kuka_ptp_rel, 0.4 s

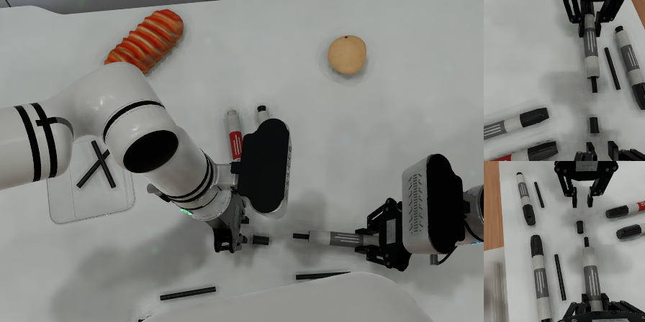R joints 20 71 39 97 -97 39 -50, 248 -161 50, 10 49 -87, 98 -21 -1, 19. L joints -69 -99 154 71 -86 -53 38, 283 3 50, -5 -25 -97, -98 21 -1, 22. Camera 97 22 774, 36 -4 -93, -11 -99 0

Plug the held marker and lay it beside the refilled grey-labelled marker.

R: GRIP(0.0)
L: PTP_REL {A1 0.39, A2 -6.66, A3 0.83, A4 -8.91, A5 -0.13, A6 2.16, A7 4.30}
L: GRIP(22.4)
